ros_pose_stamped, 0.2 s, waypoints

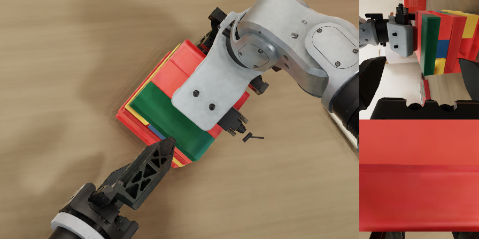R 328 -13 33, 5 -4 -100, 46 89 -1, 33. L 196 56 96, 86 -46 -21, -19 9 -98, 82. Camera 101 194 703, 22 -25 -94, 20 -93 29
right_pose: {position: {x: 0.3280, y: -0.0130, z: 0.0334}, orientation: {x: 0.234, y: 0.972, z: -0.014, w: 0.031}}
right_gripper: {position: 0.0327}
left_pose: {position: {x: 0.1960, y: 0.0561, z: 0.0965}, orientation: {x: -0.401, y: 0.666, z: -0.540, w: 0.321}}
left_gripper: {position: 0.0817}

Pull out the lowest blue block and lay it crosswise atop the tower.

right_pose: {position: {x: 0.3272, y: -0.0090, z: 0.0363}, orientation: {x: 0.237, y: 0.971, z: -0.007, w: 0.026}}
right_gripper: {position: 0.0267}
left_pose: {position: {x: 0.1959, y: 0.0561, z: 0.0966}, orientation: {x: -0.401, y: 0.666, z: -0.541, w: 0.322}}
left_gripper: {position: 0.0818}
